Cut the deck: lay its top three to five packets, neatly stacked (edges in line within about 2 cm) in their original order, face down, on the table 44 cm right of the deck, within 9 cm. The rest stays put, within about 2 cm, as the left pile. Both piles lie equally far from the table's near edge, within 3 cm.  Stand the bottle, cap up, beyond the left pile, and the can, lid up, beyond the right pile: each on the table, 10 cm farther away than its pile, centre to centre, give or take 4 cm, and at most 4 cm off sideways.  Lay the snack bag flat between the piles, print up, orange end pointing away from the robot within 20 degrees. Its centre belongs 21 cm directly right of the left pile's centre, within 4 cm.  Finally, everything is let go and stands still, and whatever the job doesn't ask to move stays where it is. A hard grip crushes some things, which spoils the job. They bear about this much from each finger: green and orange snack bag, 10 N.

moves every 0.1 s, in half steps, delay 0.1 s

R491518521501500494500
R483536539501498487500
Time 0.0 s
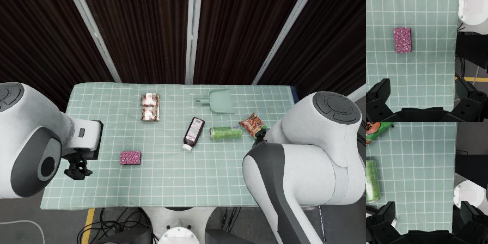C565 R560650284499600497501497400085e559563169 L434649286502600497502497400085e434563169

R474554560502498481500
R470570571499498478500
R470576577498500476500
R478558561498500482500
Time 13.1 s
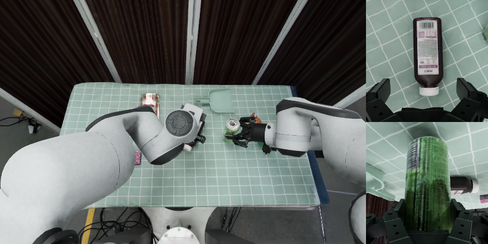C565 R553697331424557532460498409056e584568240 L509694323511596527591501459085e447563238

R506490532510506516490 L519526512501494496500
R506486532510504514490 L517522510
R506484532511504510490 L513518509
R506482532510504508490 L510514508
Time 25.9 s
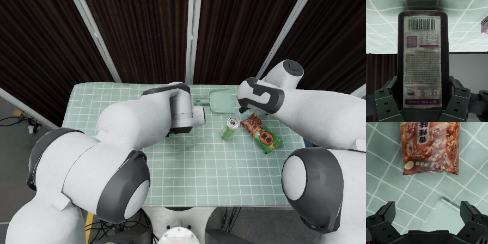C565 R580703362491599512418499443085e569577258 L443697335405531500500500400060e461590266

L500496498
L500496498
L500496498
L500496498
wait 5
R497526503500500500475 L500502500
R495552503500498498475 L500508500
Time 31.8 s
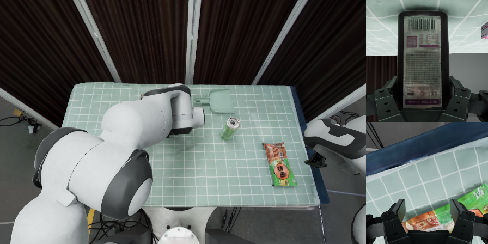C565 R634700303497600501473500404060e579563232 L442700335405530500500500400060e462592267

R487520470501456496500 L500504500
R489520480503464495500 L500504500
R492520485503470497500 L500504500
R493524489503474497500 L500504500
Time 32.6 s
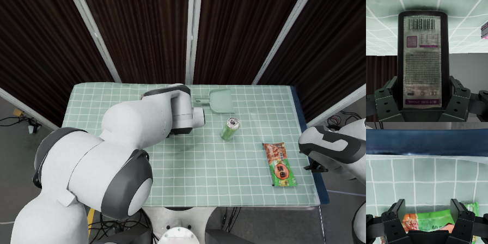C565 R633705300498600498504498400060e580564233 L442700335405530500500500400060e462592267

R498512490503490497500 L500504500
R498506490503494497500 L500504500
R498504490503494497500 L500504500
R496504491504496499500 L500504500
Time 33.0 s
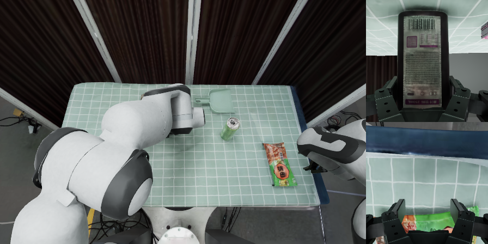C565 R633707300499600498507498400060e581564234 L442700335405530500500500400060e462592267

R496504493504496499500 L500504500
R496504493504496499500 L500504500
R496504493504496499500 L500504500
R496504491 L500504500
R498504490 L500504500
R496504491 L500504500
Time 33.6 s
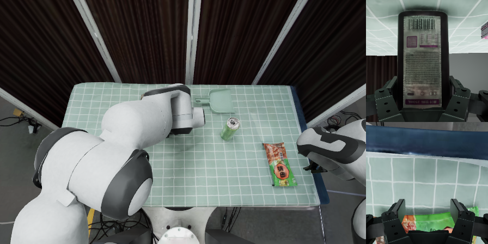C565 R633707300499600498508498400060e581564234 L442700335405530500500500400060e462592267

R496502493 L500504500
R496502493 L500504500
R497502495 L500504500
R497502495 L500504500
R497502495 L500504500
R497502495 L500504500
R497502495 L500504500
R494502493 L500504500
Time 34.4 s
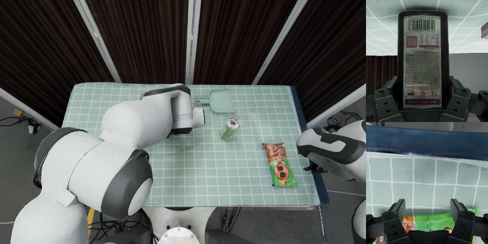C565 R633707299499600498509498400060e581564234 L442700335405530500500500400060e462592267

R495500495 L500504500
R495498497 L500504500
R498496499 L500504500
R498496499 L500504500
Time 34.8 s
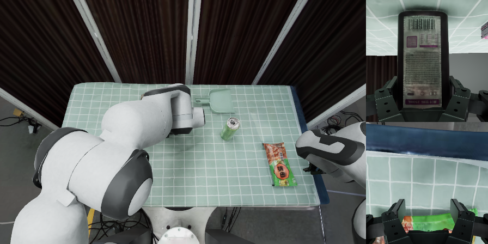C565 R633708299500600499509499400060e581564234 L442700335405530500500500400060e462592267

R498496499 L500504500
R499520504502498500525 L500504500500500498526
R500544508502496500525 L500504500500500498526
R500568510502494501523 L508502500500500498526
R503584514500494502514 L516490496500498502519
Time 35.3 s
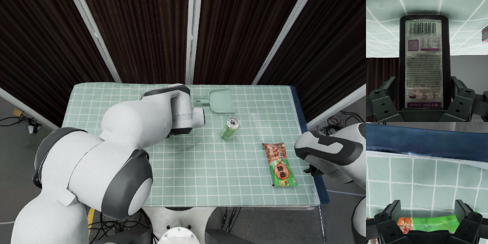C565 R633710299500600500511500401075e582565235 L443701336405532501499500400071e462592267

R505576513500496502505 L532476494501498504509
R508560517 L549464496
R509538518 L569454489500496502500
R509524520 L585446477499494502500
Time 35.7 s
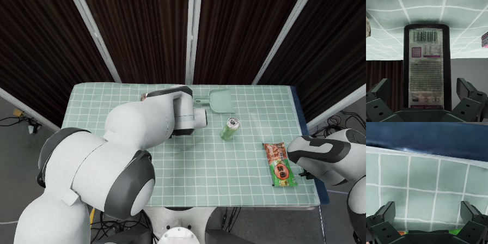C565 R632720299500600499514499401085e586570241 L447702336406533503497501400085e463593267

R509514518 L573448472496492501500
R498506517 L557450455495490487500
R487500514 L539454441495488472500
R467496510500500502500 L521450427494488458500
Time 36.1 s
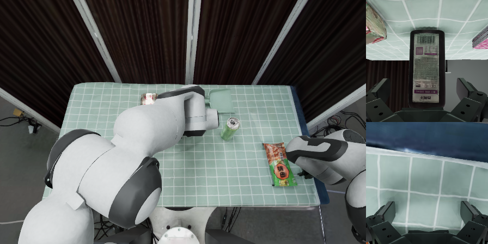C565 R632722299500600499514499401085e587571243 L458700335407536505496502400085e466591264

R450490508 L510444415494490450500
R430490501 L499438405495492446500
R415486496 L496436398495494446500
R405484490 L489440396495496448500
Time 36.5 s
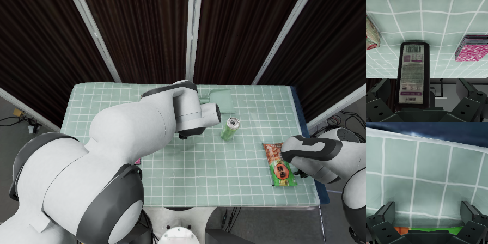C565 R626723300499600499517499401085e585571243 L463698329418558502500503400085e459581258

R402480487 L485444397493498448500
R401480483 L476452401493498448500
R403480483502506500500 L468458405493500448500
R403482483502508500500 L460464411496500450500
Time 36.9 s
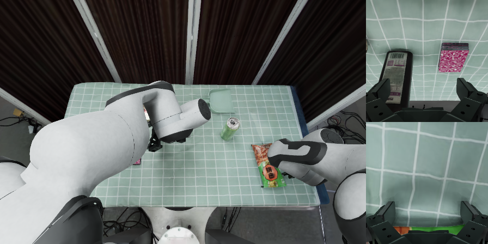C565 R613722299499600499517499401085e580568242 L464694319438578501502502400085e450567244

R405482482502508500500 L455470416496500450500
R405484482502510500500 L447476425498500449500
R407486482502512500500 L442482430498500449500
R407486482501514498500 L431486439498500449500
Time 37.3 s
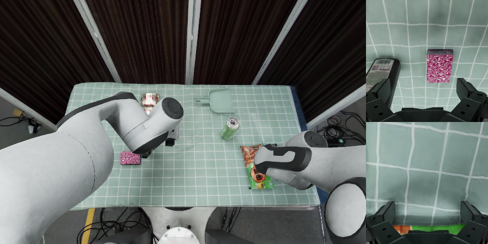C565 R599722298499600499516499401085e575566241 L460693312462592500503501400085e443560230

R407486482500516498500 L428492443498502449500
R407488482500516498500 L426496448498502449500
R409488483501518498500 L428500452500502451500
R411490483501518498500 L451498459500504465500
